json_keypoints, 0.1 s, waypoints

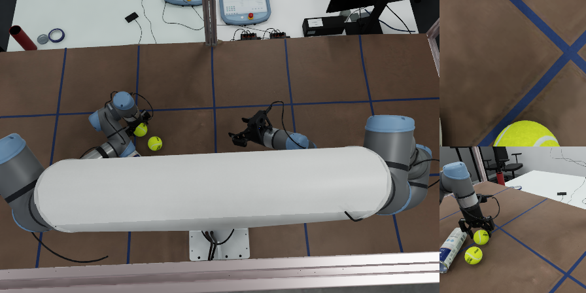R 372 -95 288, 50 66 -55, 74 -66 -12, 87. L 490 359 36, 0 0 -100, 70 -72 0, 84. Camera -172 -24 1587, 34 0 -94, -5 -100 -2
{"right": {"points": [311.9, -174.8, 354.6, 332.8, -59.9, 294.5, 411.9, -130.6, 281.7]}, "left": {"points": [490.5, 358.3, 156.3, 526.8, 321.3, 36.2, 454.1, 396.0, 36.4]}}

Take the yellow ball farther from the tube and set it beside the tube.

{"right": {"points": [312.2, -174.6, 355.0, 332.8, -59.7, 294.7, 411.9, -131.0, 281.4]}, "left": {"points": [489.0, 358.7, 178.1, 526.9, 320.6, 58.1, 451.8, 397.6, 58.2]}}
